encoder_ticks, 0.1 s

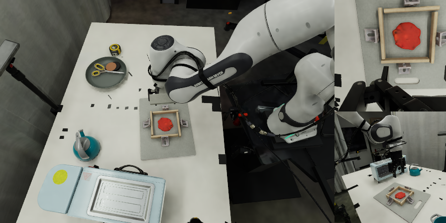R joints 27 19 -39 -122 17 136 69, 559 -105 192, -1 0 -100, 100 0 -1, 81. Camera 585 343 930, -4 -48 -88, -100 8 0
2360,2264,1605,663,2241,3595,2827,81

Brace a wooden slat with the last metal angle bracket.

done
